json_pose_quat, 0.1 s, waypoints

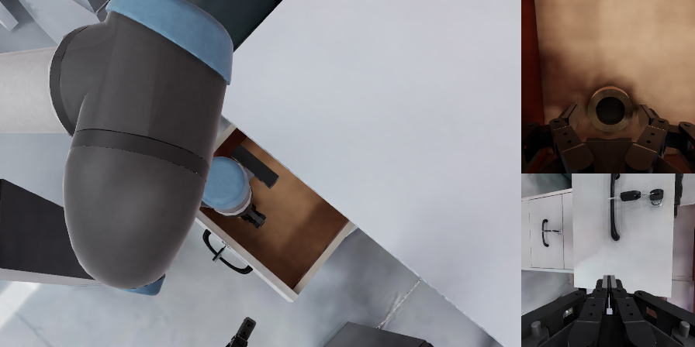R 4 -96 571, 93 -15 -34, 32 -12 94, 1. L 219 7 505, 7 -2 -100, -33 -94 0, 70. Camera 60 -102 1585, 21 8 -97, 36 -93 0
{"right": {"position": [0.004, -0.096, 0.571], "rotation": [0.424, 0.639, 0.510, 0.389], "gripper": 0.001}, "left": {"position": [0.219, 0.007, 0.505], "rotation": [0.005, 0.985, -0.168, 0.034], "gripper": 0.070}}

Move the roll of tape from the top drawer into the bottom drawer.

{"right": {"rotation": [0.423, 0.641, 0.510, 0.388], "gripper": 0.000}, "left": {"position": [0.219, 0.006, 0.507], "rotation": [0.007, 0.985, -0.168, 0.035], "gripper": 0.030}}
